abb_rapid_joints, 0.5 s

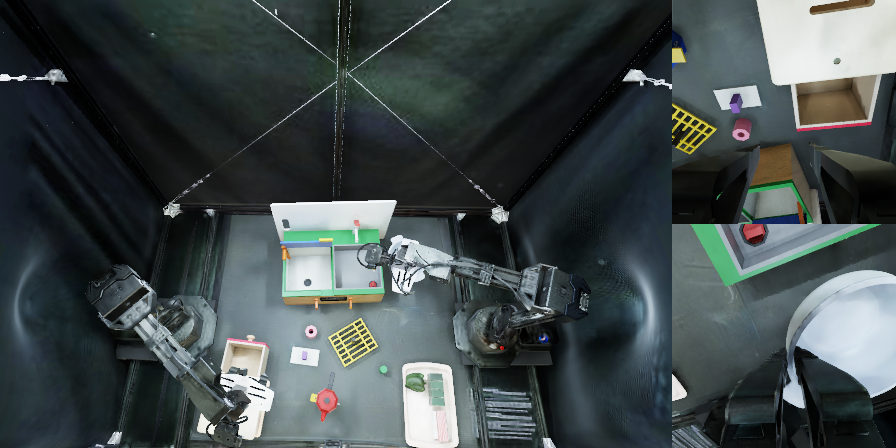R joints -23 -8 23 -6 75 -5, 137 -198 169, 10 -6 -99, 96 -26 11, 4. L joints -42 -4 12 17 91 60, -144 200 214, 33 -8 -94, 24 97 0, 38. Camera -219 17 1239, 44 -1 -90, 1 -100 2
T_ROB_R: MoveAbsJ [-23.3,-8.2,22.8,-6.4,74.9,-4.9], vmax, fine, tool0;
T_ROB_R: g_MoveTo 4.2;
T_ROB_L: MoveAbsJ [-42.1,-3.7,11.9,17.3,90.8,59.7], vmax, fine, tool0;
T_ROB_L: g_MoveTo 37.7;

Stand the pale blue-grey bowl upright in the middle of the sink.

T_ROB_R: MoveAbsJ [-17.9,-4.0,15.6,-5.2,73.5,-38.6], vmax, fine, tool0;
T_ROB_R: g_MoveTo 0.0;
T_ROB_L: g_MoveTo 36.7;
